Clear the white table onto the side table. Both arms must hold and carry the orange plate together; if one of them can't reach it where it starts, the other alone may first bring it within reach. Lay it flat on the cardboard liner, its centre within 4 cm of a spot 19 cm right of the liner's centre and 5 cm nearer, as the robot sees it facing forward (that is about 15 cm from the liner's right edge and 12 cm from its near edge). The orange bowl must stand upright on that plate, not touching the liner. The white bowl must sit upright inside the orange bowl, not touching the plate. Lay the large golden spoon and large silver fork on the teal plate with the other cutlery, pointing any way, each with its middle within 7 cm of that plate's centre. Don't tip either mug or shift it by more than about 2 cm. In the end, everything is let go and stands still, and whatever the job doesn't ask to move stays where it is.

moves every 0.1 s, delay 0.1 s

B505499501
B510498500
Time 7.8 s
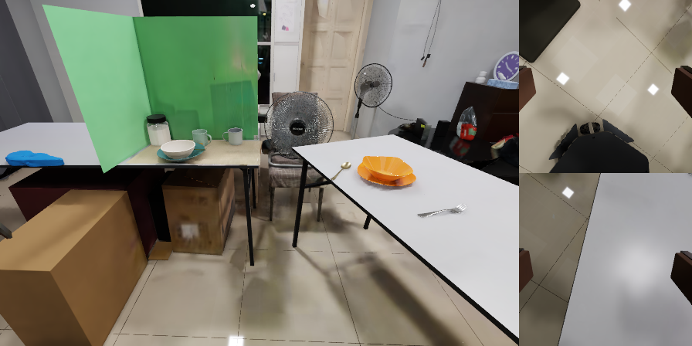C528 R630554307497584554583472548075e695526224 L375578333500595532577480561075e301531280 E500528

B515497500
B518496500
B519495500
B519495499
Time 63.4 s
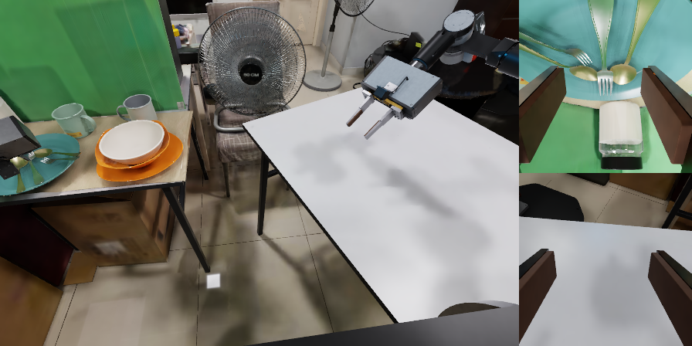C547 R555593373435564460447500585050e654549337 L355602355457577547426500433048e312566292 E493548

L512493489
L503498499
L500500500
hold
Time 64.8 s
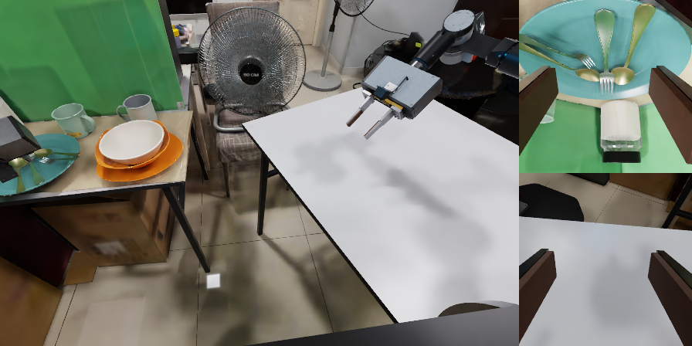C547 R555593373435564460447500585050e654549337 L358600352457577548426500433050e314565294 E493548

done
